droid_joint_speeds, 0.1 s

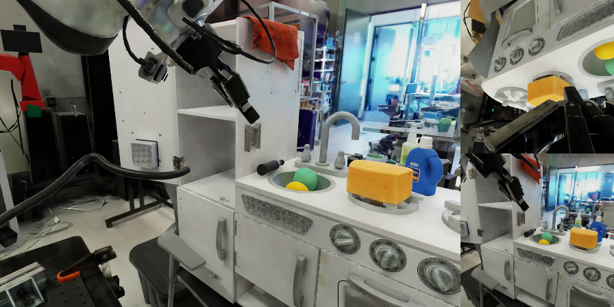R joints -5 -8 1 -140 -54 158 69, 575 -56 187, 53 -33 -78, 47 88 -6, 0. Camera 237 -430 253, 59 76 -26, 79 -62 0

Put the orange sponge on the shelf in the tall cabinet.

[-0.07, 0.28, -0.09, 0.24, 0.03, 0.16, -0.22, 1.00]
